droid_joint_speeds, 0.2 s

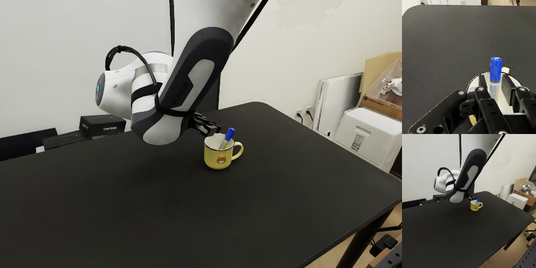R joints 25 47 -6 -93 -53 106 -39, 625 14 136, 4 -86 -51, -100 -2 -3, 26. Camera 128 368 504, 71 -44 -54, -51 -86 2

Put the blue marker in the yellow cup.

[0.01, -0.05, 0.01, 0.00, 0.02, -0.03, -0.04, 0.70]
